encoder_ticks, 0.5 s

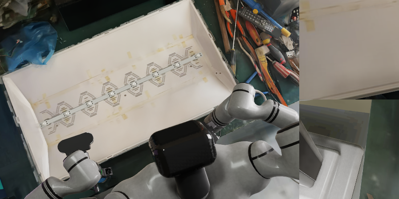R joints 5 102 -126 -120 -136 -89 122, 128 -108 27, -9 32 -94, 96 27 0, 16. L joints -11 -85 138 134 141 95 -250, 115 223 47, -3 0 -100, -8 -100 0, 44. Camera 15 89 1260, 23 -8 -97, -33 -94 0
2103,3214,617,688,502,1031,3436,16,1920,1082,3617,3574,3654,3129,-795,44

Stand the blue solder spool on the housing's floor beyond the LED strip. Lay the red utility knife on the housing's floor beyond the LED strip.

2085,3181,782,573,652,939,3588,0,1765,1118,3430,3550,3318,3258,-835,0
